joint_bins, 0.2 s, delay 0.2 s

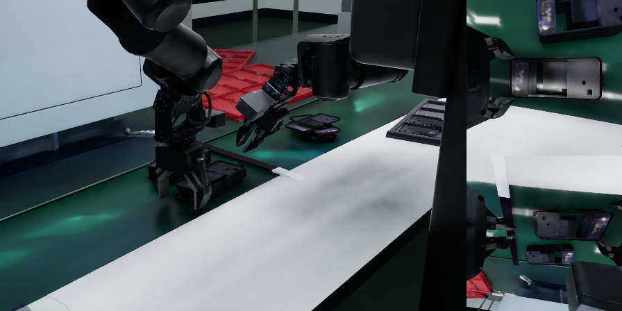R joints -11 -8 82 -95 75 71 53, 301 52 56, 53 9 -85, 83 14 53, 13. L joints -37 60 -88 -115 14 61 -26, 260 288 4, 1 0 -100, -99 -17 -1, 83. Camera -535 991 502, 64 -68 -35, -73 -68 0

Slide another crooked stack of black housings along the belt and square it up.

131 133 125 138 120 124 115 28 127 129 128 127 128 129 126 143
